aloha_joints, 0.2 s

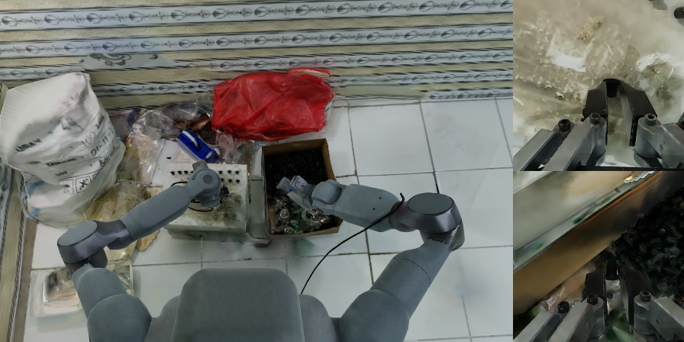R joints 2 50 -89 81 68 -12 -4, 459 -106 110, 26 44 -86, 86 -52 -1, 12. L joints 21 -57 45 -85 -131 14 -66, 440 104 127, 12 -7 -99, 36 -93 11, 12. Camera 49 -18 1552, 33 0 -94, 0 -100 0
[0.358, -0.992, 0.786, -1.481, -2.290, 0.239, -1.145, 0.12, 0.039, 0.878, -1.556, 1.415, 1.185, -0.211, -0.065, 0.12]

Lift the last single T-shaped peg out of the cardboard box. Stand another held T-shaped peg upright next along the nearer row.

[0.397, -0.908, 0.828, -1.588, -2.117, 0.170, -1.054, 0.00, 0.057, 0.823, -1.521, 1.549, 1.254, -0.265, 0.048, 0.00]
